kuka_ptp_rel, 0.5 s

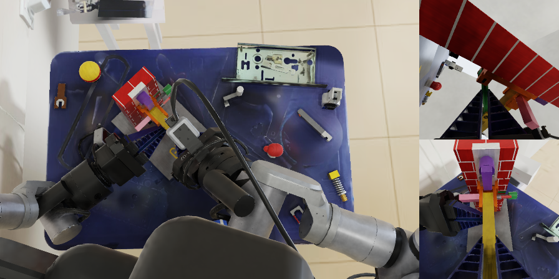R joints -47 -32 66 -121 -25 60 -60, 304 104 167, 35 63 -69, 88 -48 0, 18. L joints -19 45 -84 -66 60 -74 -21, 321 155 116, 82 -56 7, 26 50 83, 10. Camera 138 -1 1166, 18 5 -98, 28 -96 0

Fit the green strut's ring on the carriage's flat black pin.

R: PTP_REL {A1 0.06, A2 0.01, A3 0.07, A4 0.11, A5 0.14, A6 -0.19, A7 -0.02}
R: GRIP(93.6)
L: PTP_REL {A1 -0.06, A2 -0.37, A3 0.04, A4 0.68, A5 -0.06, A6 -0.46, A7 -0.30}
L: GRIP(24.7)
